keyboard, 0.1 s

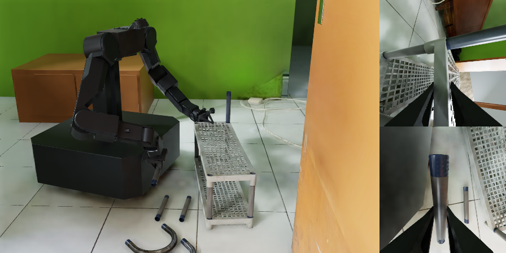R -143 786 1615, 13 92 37, 97 -5 -22, 23. L 121 730 2031, 66 25 -71, 0 -94 -33, 32. Camera 972, 0 34 94, 100 0 0

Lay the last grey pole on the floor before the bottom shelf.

R> a3 f8 s6 k1 q1 x23 L> x5
